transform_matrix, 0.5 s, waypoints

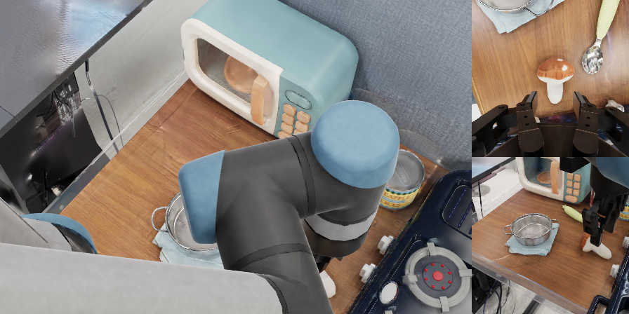R 329 -91 67, 0 -1 -100, 98 -20 0, 46. Camera 19 -185 847, 41 30 -86, 59 -81 0
matrix: 0.200 0.980 0.002 0.329 0.980 -0.200 -0.007 -0.091 -0.006 0.003 -1.000 0.067; gripper: 0.046

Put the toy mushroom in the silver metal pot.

matrix: 0.203 0.979 -0.001 0.328 0.979 -0.203 -0.007 -0.090 -0.007 0.001 -1.000 0.026
